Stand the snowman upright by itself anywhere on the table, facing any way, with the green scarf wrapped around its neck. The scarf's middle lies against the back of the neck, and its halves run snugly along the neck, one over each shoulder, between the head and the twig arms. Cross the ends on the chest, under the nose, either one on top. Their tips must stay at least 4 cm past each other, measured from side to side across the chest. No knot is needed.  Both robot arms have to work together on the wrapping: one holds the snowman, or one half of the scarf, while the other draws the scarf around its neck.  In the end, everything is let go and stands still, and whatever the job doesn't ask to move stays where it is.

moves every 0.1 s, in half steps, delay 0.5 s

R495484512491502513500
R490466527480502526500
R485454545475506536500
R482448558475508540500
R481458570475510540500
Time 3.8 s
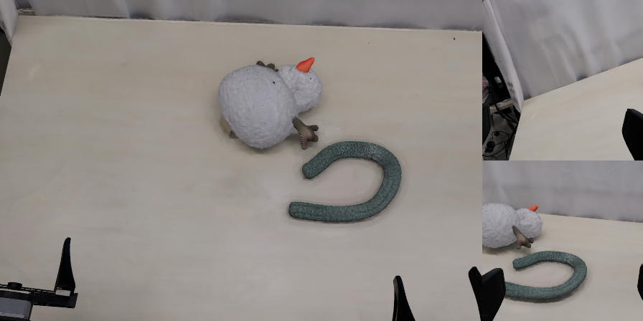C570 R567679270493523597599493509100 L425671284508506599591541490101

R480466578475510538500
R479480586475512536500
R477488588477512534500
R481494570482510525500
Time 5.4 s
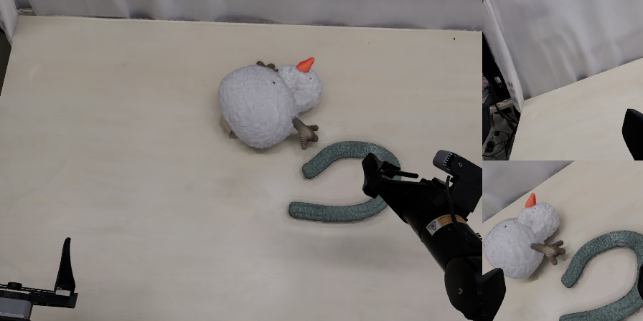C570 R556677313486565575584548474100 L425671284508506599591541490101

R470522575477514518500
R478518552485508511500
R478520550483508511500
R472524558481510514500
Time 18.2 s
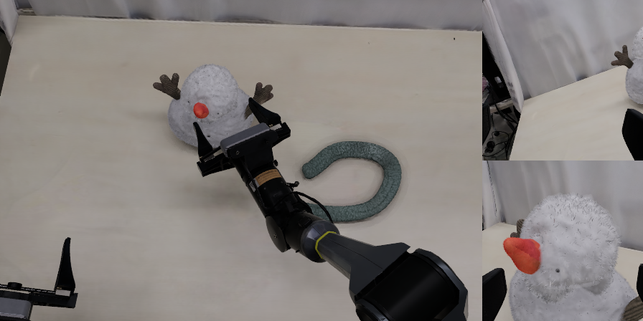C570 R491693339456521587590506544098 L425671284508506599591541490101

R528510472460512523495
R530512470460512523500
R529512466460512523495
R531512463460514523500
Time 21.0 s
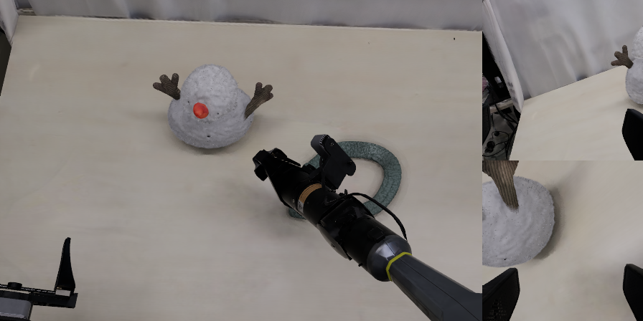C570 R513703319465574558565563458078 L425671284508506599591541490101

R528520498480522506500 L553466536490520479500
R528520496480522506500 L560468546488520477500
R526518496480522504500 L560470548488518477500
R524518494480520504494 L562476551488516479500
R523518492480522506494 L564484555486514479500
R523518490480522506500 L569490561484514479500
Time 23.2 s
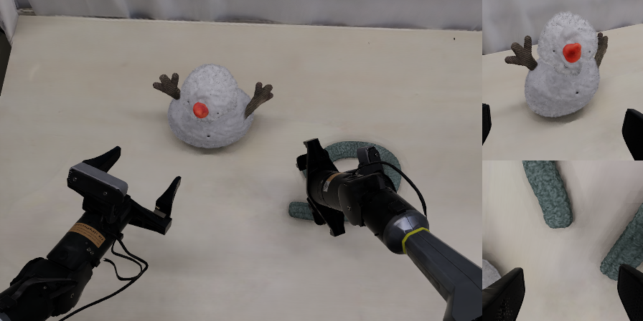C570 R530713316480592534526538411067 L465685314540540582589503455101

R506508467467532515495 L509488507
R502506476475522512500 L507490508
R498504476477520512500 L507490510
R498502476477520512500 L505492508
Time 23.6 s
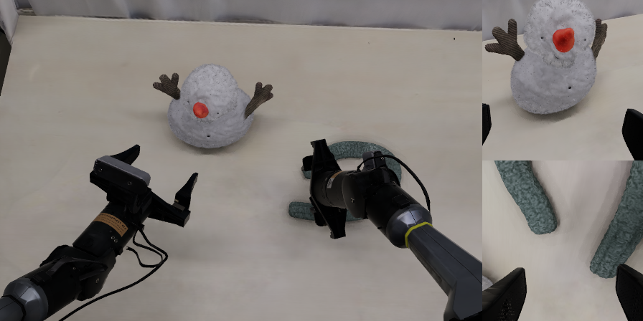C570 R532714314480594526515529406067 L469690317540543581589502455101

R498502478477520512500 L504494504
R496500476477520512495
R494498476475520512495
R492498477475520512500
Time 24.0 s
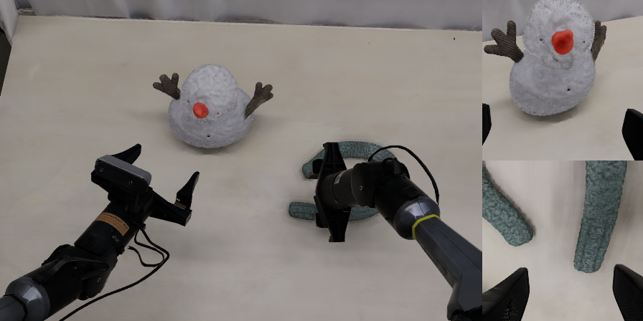C570 R534715311477596516500517401063 L470689318540542581590502456101

R495500482483514509500
R495502486488508505500
R495502490494504502500
R495502492
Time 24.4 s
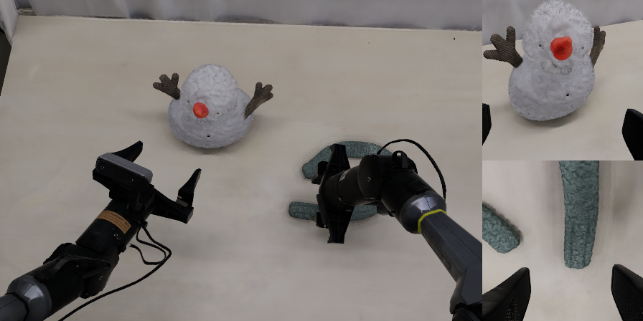C570 R534714308473596508489506401058 L471688318540541582590501456101

R495502492
R495502492
R496502494
R496502494
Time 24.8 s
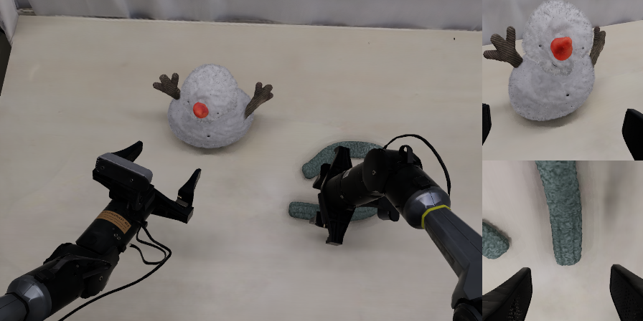C570 R534714307471595504484499401058 L471688318540541582590501456101

R498502496
hold
hold
R492528503500496502500
R489548507500494504500
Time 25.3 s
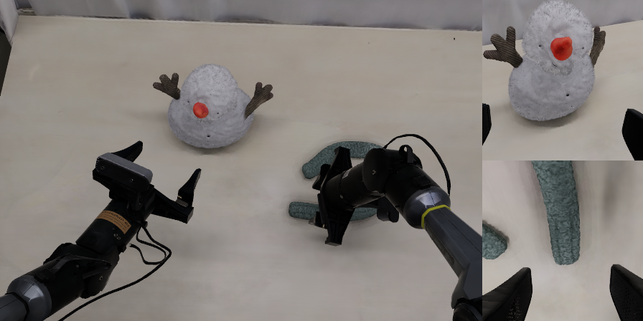C570 R534714306470595503483498401058 L471688318540541582590501456101

R489550511502494504500
R489546513504494502500
R491540513504496502500
R491536511504496502500
R493526509506496502500
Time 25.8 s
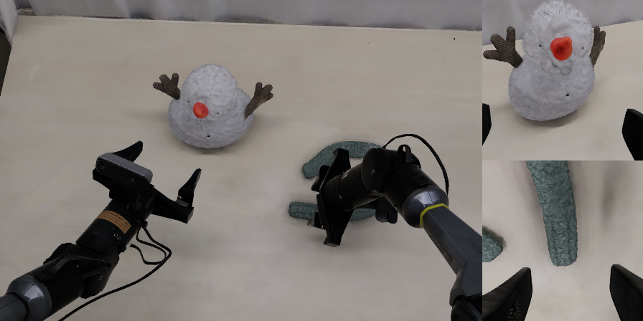C570 R533718306469595501483495402058 L471688318540541582590501456101

R493522509506496500500
R492518507
R492518505
R492518505
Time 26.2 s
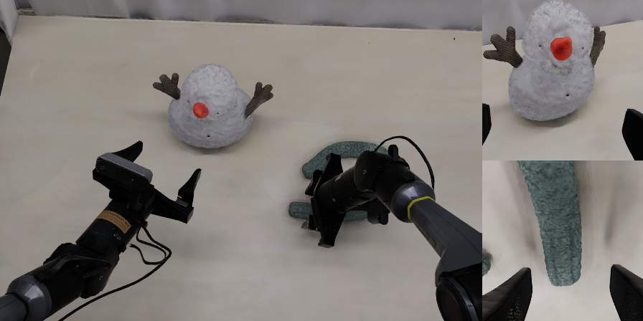C570 R532725307467594500485494401058 L471688318540541582590501456101

R494518504
R494518504
R496512504504498500460
R498506504504498500460
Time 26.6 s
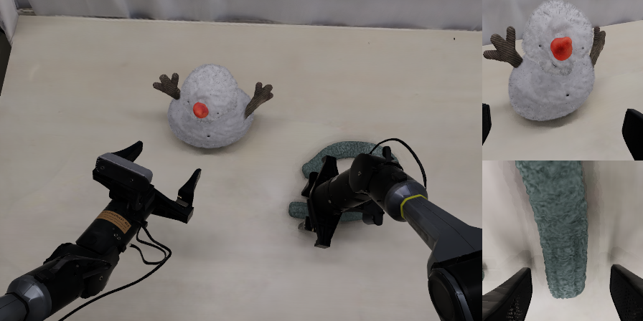C570 R530728307467594500485495401058 L471688318540541582590501456101

R500504502502496498460
R500502500502496498475
R500502500502498498481
R500502500502498500481
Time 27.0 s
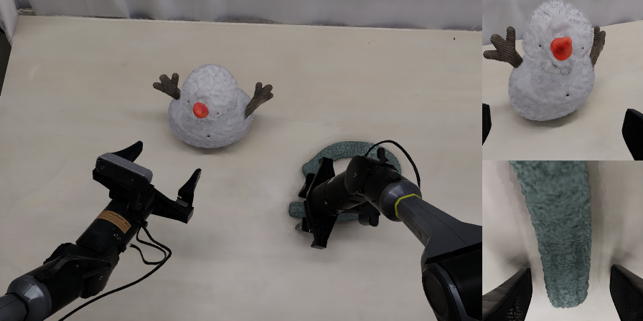C570 R529731308467594501485496401044 L471688318540541582590501456101

R500502500502498500481
hold
hold
hold
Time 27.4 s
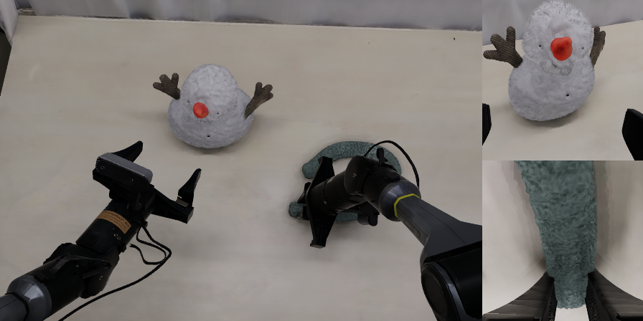C570 R529731308467594502485496401019 L471688318540541582590501456101

hold
R504490478500488496490 L529508508490506503489
R509476457502476494490 L557516514482514505489
R510472451502472494490 L563520513479516508494
R512468453506466494490 L569528509475518510489
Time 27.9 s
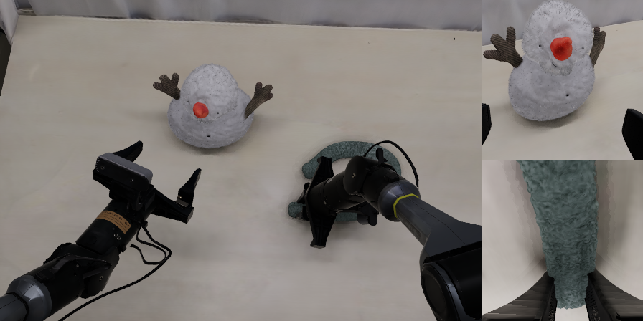C570 R529731308467594502486497401019 L471688318540541582590501456101

R515466459510464493490 L575532506473520512489
R513470467510468495490 L562528503477516512494
R516474471512468495490 L564528501475516514489
R518478473514466495490 L570530501473518516490
R515480481514470495490 L560526499477516514495
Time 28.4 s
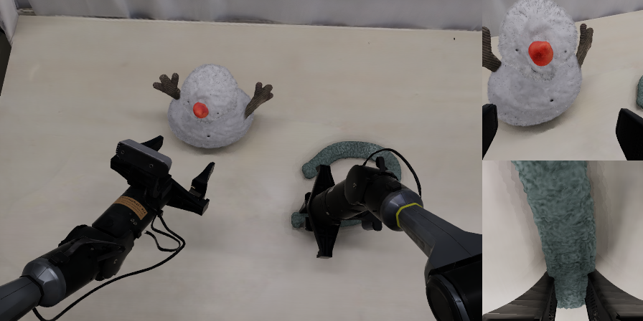C570 R531728301470595499499499400019 L480690321544549575586499450086

R515482485516470495490 L560530499477516516492
R515482487518470495490 L566532501477518518492
R515482489518472495490 L560528501479516518500
R515484487518470495490 L562532501479516518500
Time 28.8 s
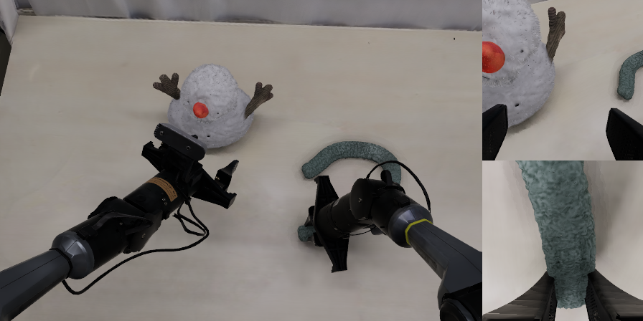C570 R533725295474596498517503402019 L492694323547561563581497442071

R517484487518470495490 L564536503479516520500
R515484489516470495490 L562536503481514519500
R515484489518470495490 L562540499482512521495
R515484487518468495490 L564544499482512525495
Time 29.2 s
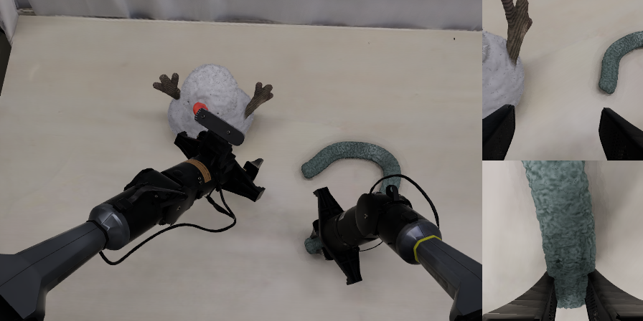C570 R535724290477597500533508406019 L504698325547572551576496436064

R515486487518470495490 L558544498482512523500
R513486489516472495490 L548544494484510523500
R511488493514476497490 L535542491486506521500
R510488495514478497490 L527536492490504521500
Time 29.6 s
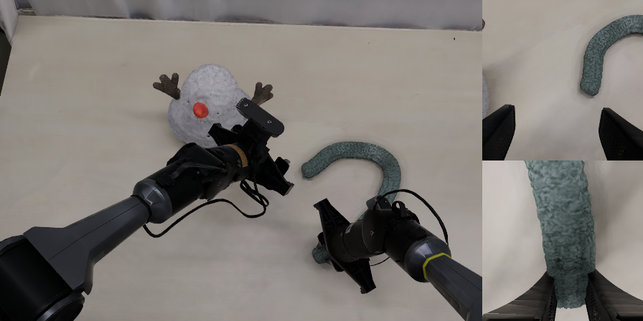C570 R538723287479598503549513414019 L516704326544580540571496430062

R508488499512482497490 L519530492491504519500
R506488502510486497490 L513524493493504515500
R504488504510488499490 L508518495493502513500
R506490500510486499490 L502510496495500508500
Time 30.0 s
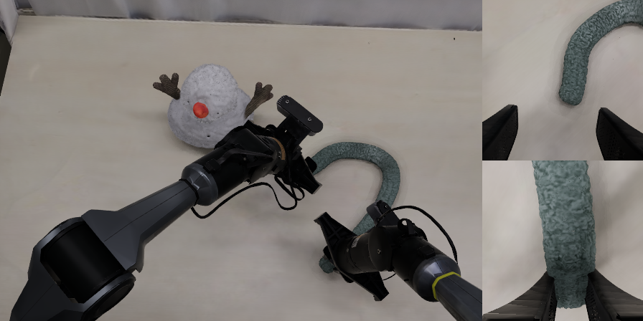C570 R540722283481598507562517423019 L526711326537588530567497426060

R508490497512484497490 L496504496496500506500
R508490497512482497490 L494500496
R508490497512482497490 L492498499
R508490497512482497490 L492498499
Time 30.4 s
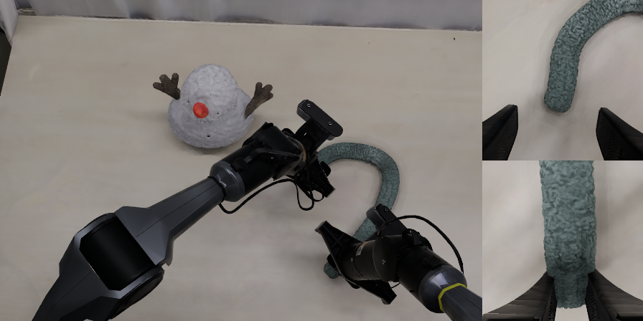C570 R542721281482598508569519430019 L530716326531591526565499424060

R504490502510488497490 L492500497
R501490508508492499490 L494498498
R499490510506496500490 L496498500
R499490510
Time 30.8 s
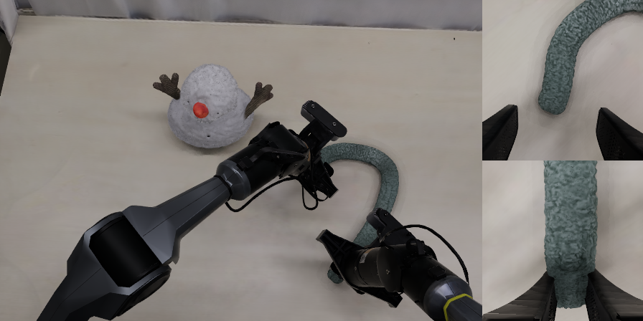C570 R543721279483598510575520437019 L531716326530592525565499424060

R499490510
R497490510
R497492510
R499494508
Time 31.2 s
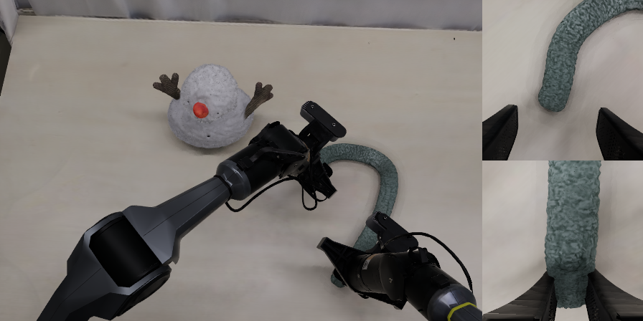C570 R544721277483598511579520441019 L530717325529593524565500424060

R499494508
R498496506
R498498504
hold
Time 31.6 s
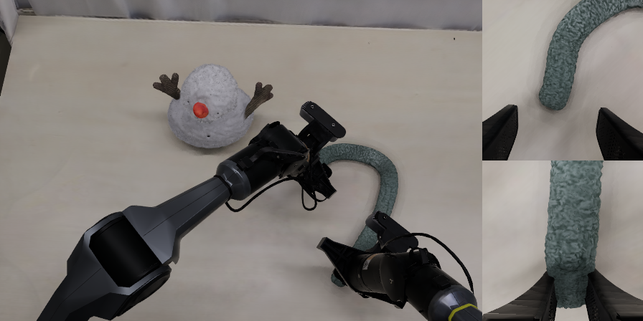C570 R544721278484598512579521443019 L530717325528593524565500424060

hold
hold
hold
L509520509502512500500
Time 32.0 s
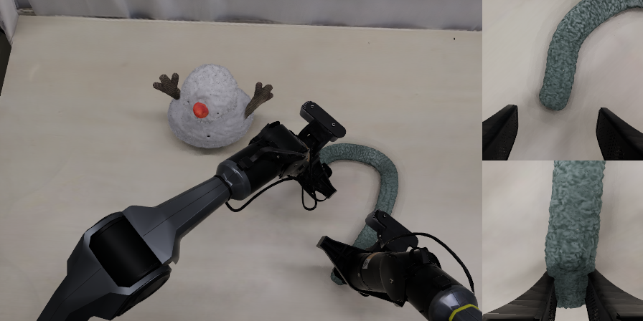C570 R543720278483598513579521443019 L530717325529593524565500424060

L515538517502522500500
L513540515502522500500
L511548513500516500500
L511544513500510500500
L513538515502508498500
L511532511500506498500
L509528509
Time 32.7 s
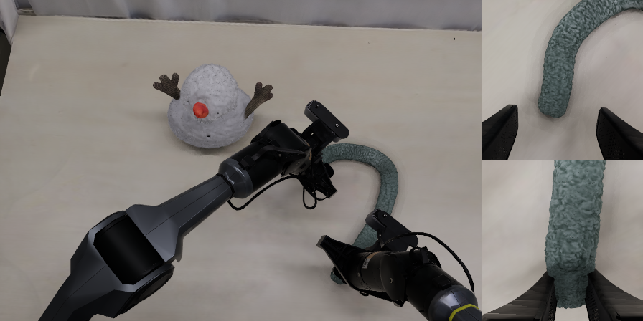C570 R543720279483598513579521443019 L532719327530592523558501419060

L509526507
L507526508
L506526506
L506526506
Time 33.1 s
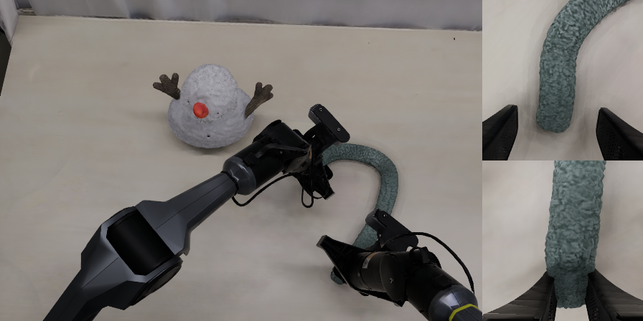C570 R543720279483598513579521443019 L533725328531593522554501416060

L506522506
L506518506500502498460
L504512504500502498460
L502510502500500498460
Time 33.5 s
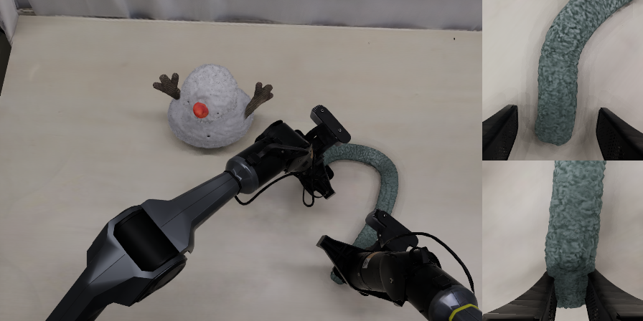C570 R543720279483598513579521443019 L534727329531593521554501416060

L502510502500500498475
L502510502500500498481
L500510502500500498481
L498508500500500500482
